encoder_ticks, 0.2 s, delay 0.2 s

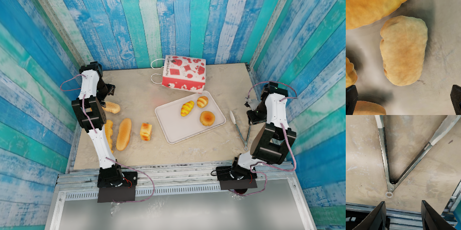R joints -25 84 69 -76 0 -37, 219 -404 136, -1 0 -100, 22 -98 -1, 34. L joints 10 130 121 -82 0 -59, 431 376 105, -1 0 -100, 93 -37 -1, 90. Camera -190 11 980, 49 -1 -87, -5 -100 -2
1769,3004,2836,1182,2052,1628,34,2157,3523,3423,1117,2046,1381,90

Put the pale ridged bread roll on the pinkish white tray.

1769,3004,2836,1182,2052,1628,34,2162,3521,3343,1223,2045,1398,91
